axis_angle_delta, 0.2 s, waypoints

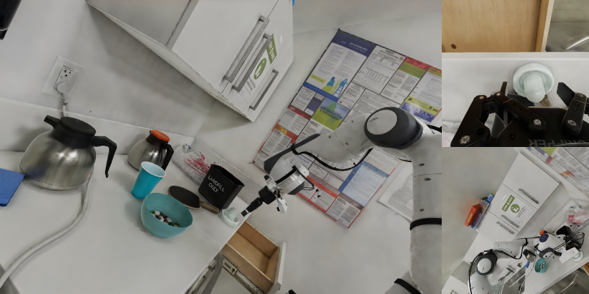R 577 -206 76, 26 11 -96, -44 90 -1, 87. Camera 66 667 415, 70 -70 -14, -54 -65 53

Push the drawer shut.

position: -3.9 -3.1 -0.5; rotation: 0.22 0.42 0.88 1.1; gripper: 8.8
